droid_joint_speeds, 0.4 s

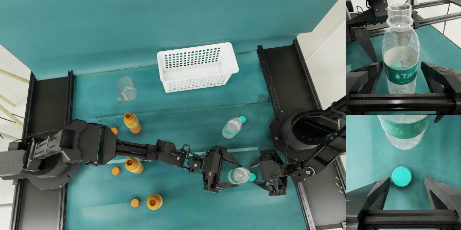R joints 58 -8 70 -71 29 123, -130 -272 17, 2 53 -85, 100 -3 0, 45. L joints -6 44 -1 27 -34 -20, -130 -189 80, -36 -91 -20, -93 37 0, 55. Camera -164 21 844, 34 -2 -94, -11 -99 -2

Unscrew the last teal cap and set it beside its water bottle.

[0.09, -0.44, -0.06, 0.69, 0.29, -0.74, 0.18, 0.05, -0.28, 0.41, -0.01, -0.13, 0.05, 0.00]
